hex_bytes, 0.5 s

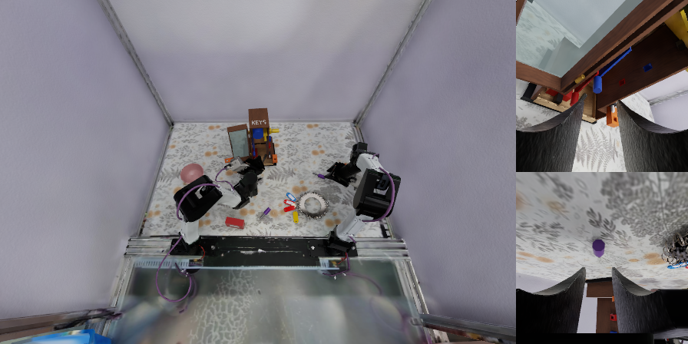R 338 897 514, -23 96 18, -52 4 -85, 37. L -29 817 557, -5 -1 100, 70 -71 3, 44. Camera 957, -2 86 51, 100 2 0

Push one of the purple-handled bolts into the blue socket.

8147EA8737EA80083795C7F47E97F5804801807828
